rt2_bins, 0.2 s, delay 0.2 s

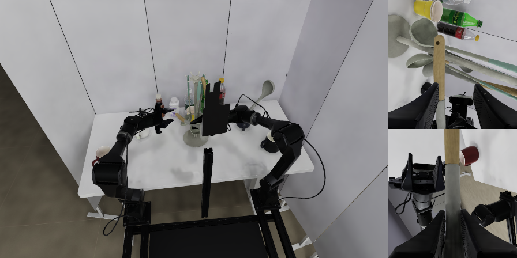R 234 14 271, 3 97 -22, -31 -20 -93, 18. L 306 119 277, 59 -73 -34, 39 -10 91, 43. Camera -544 105 1044, 69 -8 -71, -12 -99 0

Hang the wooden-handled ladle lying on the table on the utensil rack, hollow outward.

0 128 128 127 127 127 128 255 128 128 128 128 128 128 143
